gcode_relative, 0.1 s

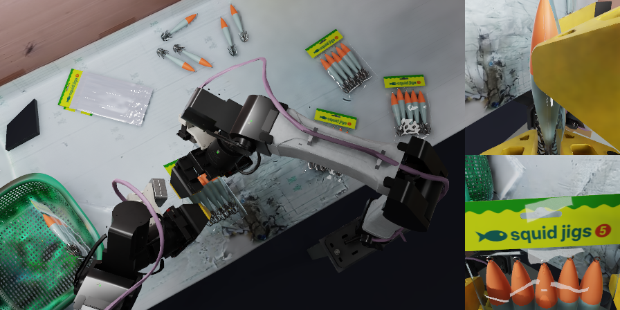R 247 -36 173, -6 54 -84, 8 -83 -54, 93. L 185 -5 187, 8 -83 -55, 5 -55 84, 13. Camera 58 3 1059, 22 -12 -97, -49 -87 0

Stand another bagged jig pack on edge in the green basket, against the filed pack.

T1 G91 G1 X0.4 Y-7.5 Z10.6 A-0.2 B0.3 C0.1 S94.4
T2 G91 G1 X-0.1 Y0.1 Z-0.9 A0.0 B0.0 C0.0 S0.0
